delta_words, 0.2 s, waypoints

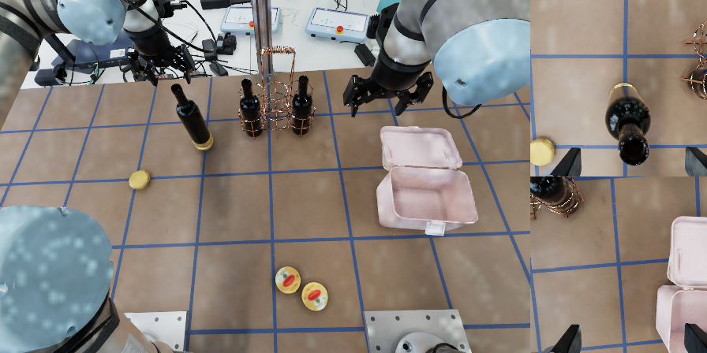R 215 444 345, 5 100 6, 100 -5 -5, 88. L -275 488 503, 0 100 0, 100 0 3, 88. Camera 789, -5 91 41, 100 5 0

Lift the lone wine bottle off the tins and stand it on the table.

L right 2 down 19 near 2 close 33
